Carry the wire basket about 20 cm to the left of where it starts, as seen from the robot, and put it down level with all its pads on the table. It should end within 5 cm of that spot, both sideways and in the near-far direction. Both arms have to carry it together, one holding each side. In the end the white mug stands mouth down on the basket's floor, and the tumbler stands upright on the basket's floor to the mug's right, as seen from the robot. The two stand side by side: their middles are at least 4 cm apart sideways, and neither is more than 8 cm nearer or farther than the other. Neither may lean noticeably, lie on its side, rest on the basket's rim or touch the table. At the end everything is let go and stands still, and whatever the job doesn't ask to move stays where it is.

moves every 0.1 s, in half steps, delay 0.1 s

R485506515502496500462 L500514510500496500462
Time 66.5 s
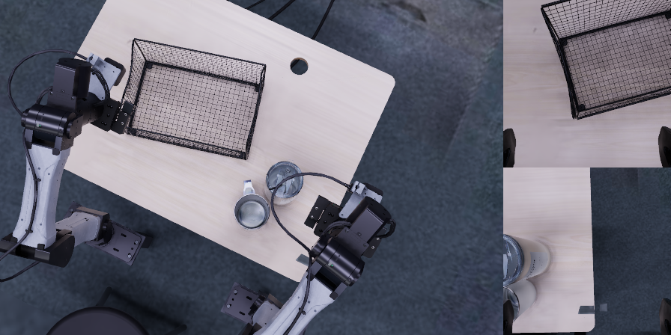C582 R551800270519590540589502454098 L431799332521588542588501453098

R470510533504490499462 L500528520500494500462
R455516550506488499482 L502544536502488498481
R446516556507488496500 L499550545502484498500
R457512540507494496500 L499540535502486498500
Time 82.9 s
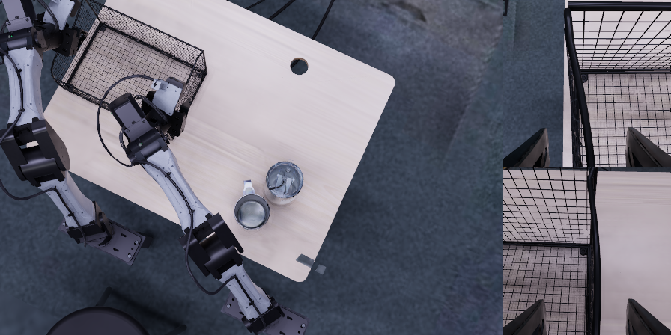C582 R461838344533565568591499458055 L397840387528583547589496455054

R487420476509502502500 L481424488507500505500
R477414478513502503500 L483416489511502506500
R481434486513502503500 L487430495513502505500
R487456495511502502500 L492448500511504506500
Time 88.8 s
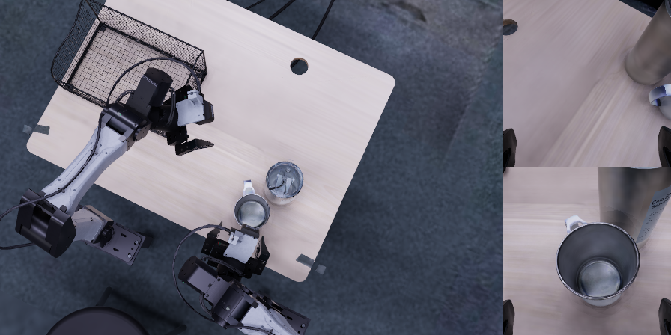C582 R497839264521564574594509466097 L480828323573568502511492401097

R513540501488496484500 L546540437492520493500
R513544503486496482500 L553548421492524493500
R514542497486496482500 L552552416491524494500
R511538494485496485500 L552550416490524492500
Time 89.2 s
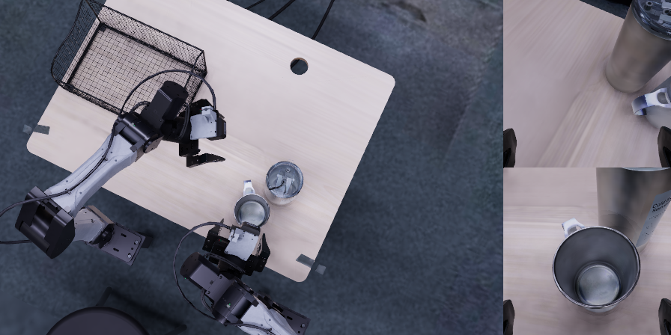C582 R498840265522563574593509465097 L487831316576565496501493400097

R511536492485496487500 L540546428491520494500
R509536492487498488500 L540546426489520496500
R508534490487498488500 L540548426491520496500
R508534490487498488500 L530548437490518500500
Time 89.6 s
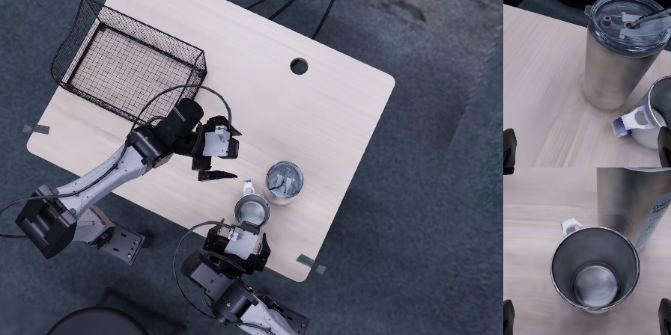C582 R498841266522564574594507466097 L495833306579560489489496401097

R507526492490498490500 L525550446488514502500
R505516495493498495500 L527544453490514500500
R504510497 L523542454490512502500
R502504498 L519538465491508504500
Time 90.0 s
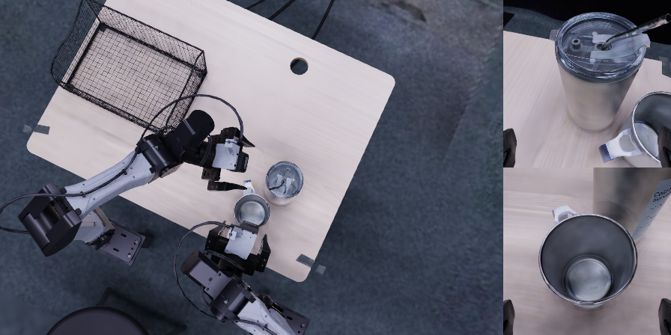C582 R499845265524566571594500467097 L502834299582555483480499402097

L518532478493504504500
L518528486492502502500
L516526488493502504500
L514524491495502503500
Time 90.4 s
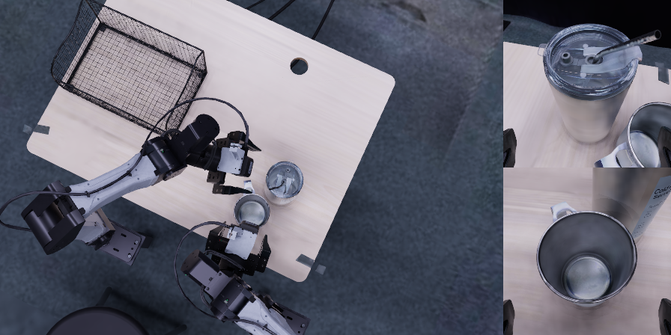C582 R499845264524567570594500467097 L505833297583553481477500403097

L518522490
L521516492496502501500
L521512494
L517514494
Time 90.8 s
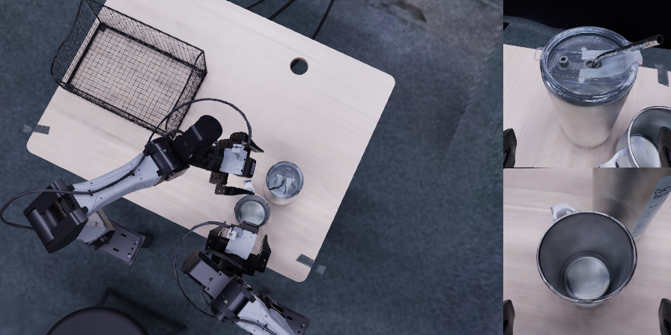C582 R499845264524567570594500467097 L507834296583552480477500403097

L513516495
L511520494
L511520496
L509520496
L509518496
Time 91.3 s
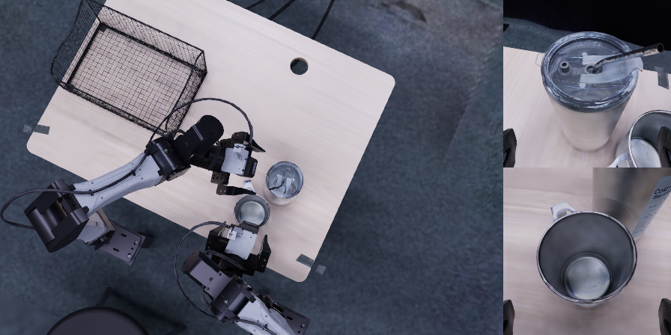C582 R499845264524567571594500467097 L508833296583552480476500403097

L507516494
L504508497
L502504500
L500504502
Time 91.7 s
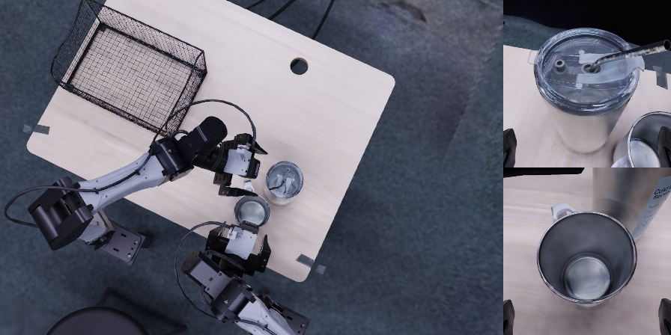C582 R499845264524567571594500467097 L509835295582552478476498403097

hold
hold
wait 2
L519516492
L537530482500502502500
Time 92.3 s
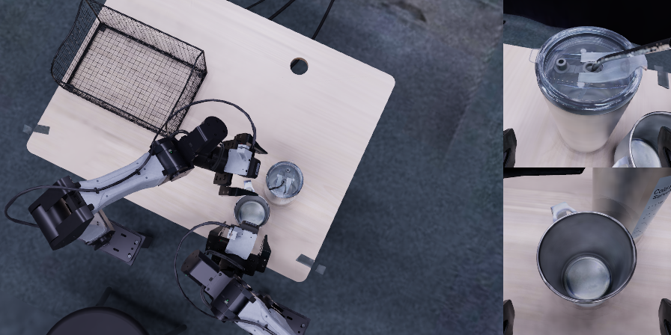C582 R499845264524567571594500467097 L509835295583552479476499403097

L545540480
L545536489499496504500
L542522497
L539518500
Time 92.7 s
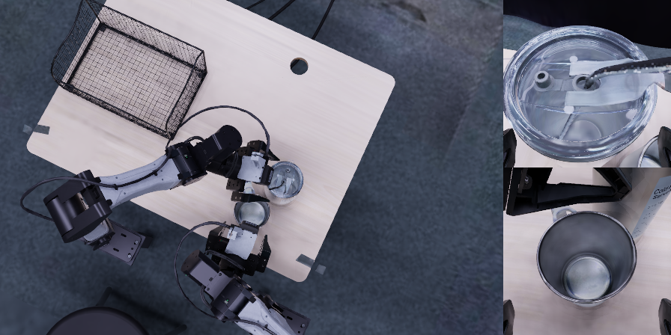C582 R499845264524567571594500467097 L517841292582553478475499403097

L533518501
L531516500
L526512499
L522508499500496500500
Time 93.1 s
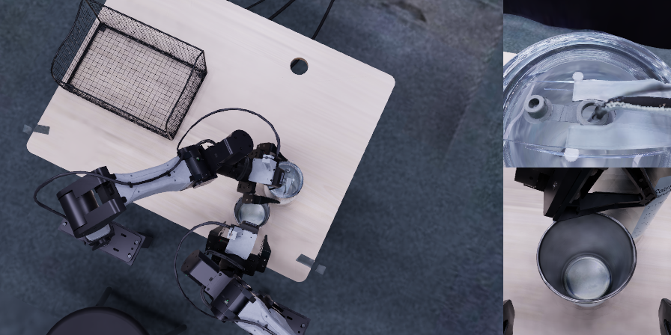C582 R499845264524567571594500467097 L522844291582553479476499403097

L513504503
L507502503
L503498504
L503498504
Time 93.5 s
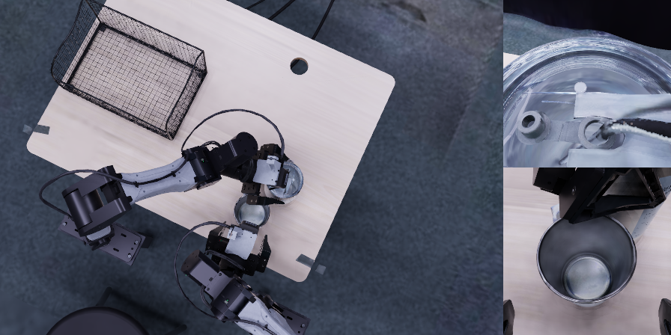C582 R499845264524567571594500467097 L524845291582553480477499403097

hold
hold
L502500500500500500465
L500500500500500500465
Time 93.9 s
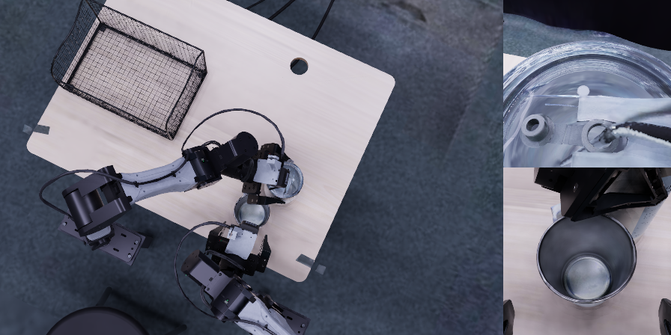C582 R499845264524567571594500467097 L525845292582553480477499403092

L500502502500500500477
L500500500500500500477
L500500500500500500477
L500492502
L500482502502500498490
L500468502
L500456500500500500490
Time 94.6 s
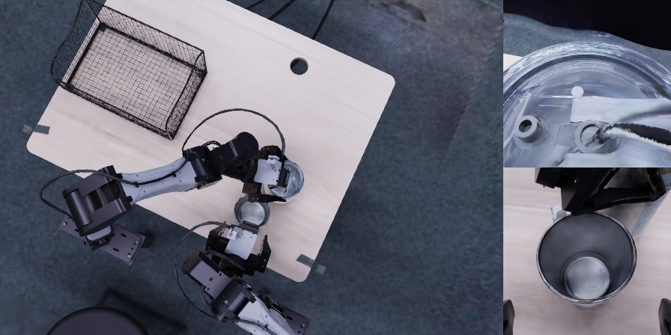C582 R499845264524567571594500467097 L525845292582553480478499403087

L500438500
L500420500503500493490
L502422500504502489490
L504424499505502485490
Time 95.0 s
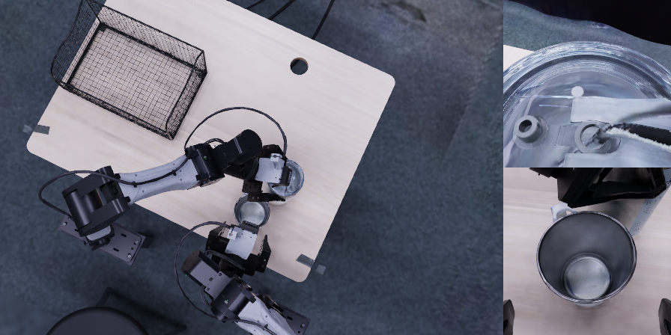C582 R499845264524567571594500467097 L524844292579558480479495402087

L506426499506502482490
L504430497505502483490
L504432497505502483490
L504432497505504483490
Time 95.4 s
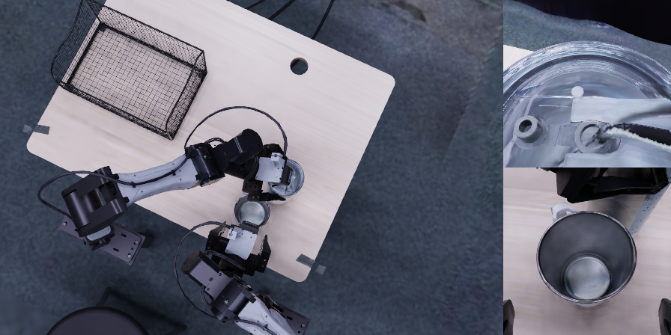C582 R499845264524567571594500467097 L524843292579558480479495402087

L504440497505504485490
L504460497502504489490
L501482496501504496490
L501498494
